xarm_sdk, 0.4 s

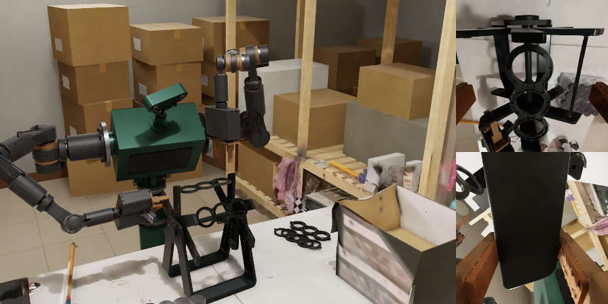R 531 -68 258, -17 98 -1, -54 -10 -84, 33. L 584 111 406, 13 -2 -99, 98 17 13, 72. Base. Head 19 44. Camera 1904 -374 932, -88 33 -34, 35 94 0
right.set_servo_cartesian([531.5, -68.0, 257.7, -90.4, 33.1, 9.9])
right.set_gripper_position(394)
left.set_servo_cartesian([583.8, 111.4, 405.9, 172.6, 2.2, 99.6])
left.set_gripper_position(850)
base.move(0.0, 0.0, 0.0)
head.move(19.3, 43.8)

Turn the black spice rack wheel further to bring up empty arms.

right.set_servo_cartesian([542.1, -65.4, 277.0, -89.9, 44.9, 10.1])
right.set_gripper_position(308)
left.set_servo_cartesian([578.9, 132.9, 423.4, 172.6, 2.2, 99.6])
left.set_gripper_position(848)
head.move(19.2, 43.7)
